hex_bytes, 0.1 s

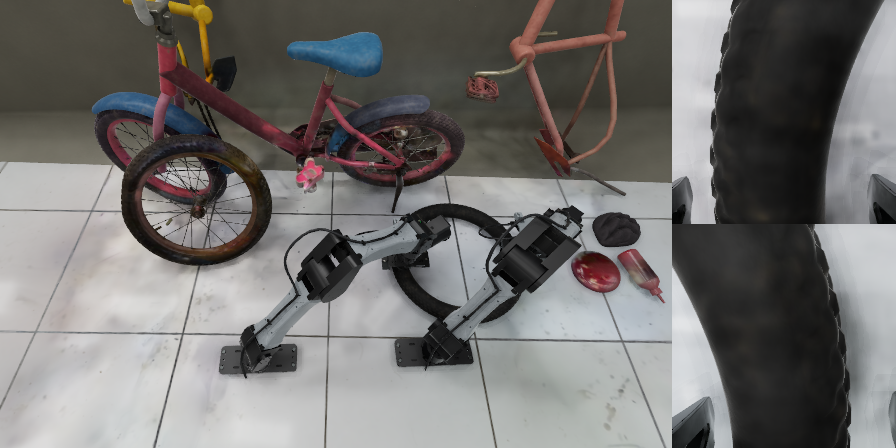R 545 956 484, -3 98 20, 100 1 6, 86. L 192 949 459, -1 98 20, 100 0 5, 85. Camera 980, 0 85 53, 100 0 0

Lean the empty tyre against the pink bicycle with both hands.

8008008008008008002AC8017FC8078008008001EB
